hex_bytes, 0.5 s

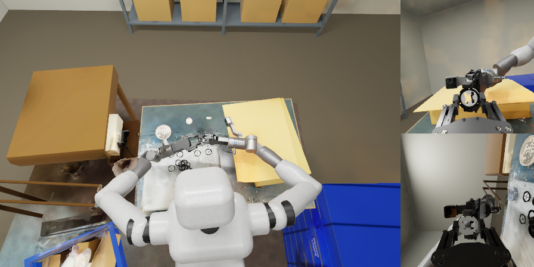R -18 1049 511, -99 -2 12, -1 100 7, 37. L -38 1050 505, 91 -35 21, 25 8 -96, 37. Camera 1268, -2 89 46, 100 2 0

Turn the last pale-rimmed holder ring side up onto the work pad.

8088017E48017EC7FD5008008018008008008009AD
